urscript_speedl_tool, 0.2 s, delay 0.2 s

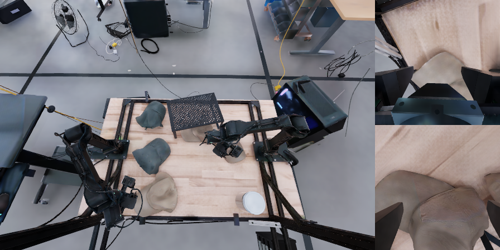R 196 801 245, 3 100 0, -76 2 65, 80. L -295 828 -6, 11 99 -2, 30 -2 95, 80. Camera 927, 0 90 43, 100 0 0

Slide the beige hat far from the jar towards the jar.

speedl(in_tool([0.000, 0.000, 0.000, 0.00, 0.00, 0.00]), a=5) # right
rq_move(0) # right
speedl(in_tool([0.015, -0.005, 0.128, -0.01, 0.01, 0.04]), a=5) # left
rq_move(0) # left
